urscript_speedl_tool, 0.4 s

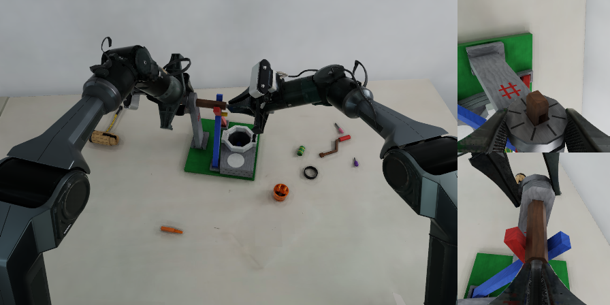R 12 531 496, -86 47 20, 15 -14 98, 10. L -101 528 509, 31 84 44, 14 -49 86, 46. Camera 714, 0 83 56, 100 0 0

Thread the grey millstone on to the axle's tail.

speedl(in_tool([0.000, 0.001, 0.000, 0.00, 0.00, 0.00]), a=5) # right
rq_move(255) # right
speedl(in_tool([0.002, -0.001, 0.002, 0.01, 0.00, -0.01]), a=5) # left
rq_move(99) # left
